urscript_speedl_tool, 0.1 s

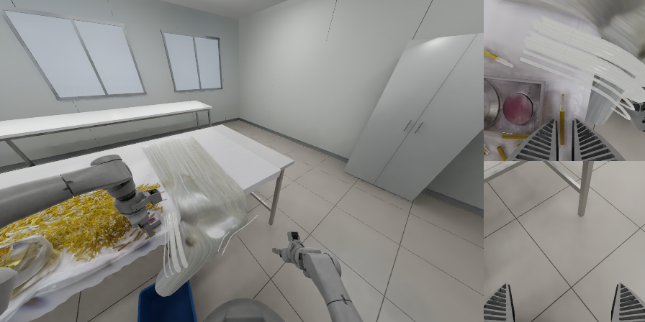R 246 847 387, -1 87 50, 100 2 -1, 119. L -411 619 355, 0 100 0, 77 0 -64, 18. Base. Camera 644, 0 54 84, 100 -1 0

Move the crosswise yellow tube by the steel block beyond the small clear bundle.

speedl(in_tool([0.000, 0.000, 0.000, 0.00, 0.00, 0.00]), a=5) # right
rq_move(2) # right
speedl(in_tool([-0.002, 0.003, 0.009, -0.02, -0.02, 0.03]), a=5) # left
rq_move(217) # left
set_base([0.000, 0.000, 0.00])
